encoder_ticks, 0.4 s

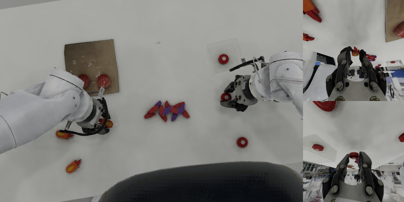R joints -60 -41 41 -89 121 49 -45, 355 -220 40, 3 35 -94, -99 12 1, 28. L joints 22 -53 11 -85 -109 50 17, 327 135 44, -15 -25 -96, 87 -49 -1, 21. Camera 187 18 1088, 17 -2 -98, -12 -99 0
1366,1585,2519,1033,3429,2605,1540,28,2303,1449,2173,1084,807,2619,2245,21

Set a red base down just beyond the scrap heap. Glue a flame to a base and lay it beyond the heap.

1600,1522,2301,1142,3406,2701,1675,0,2235,1308,2173,1242,535,2560,2590,0
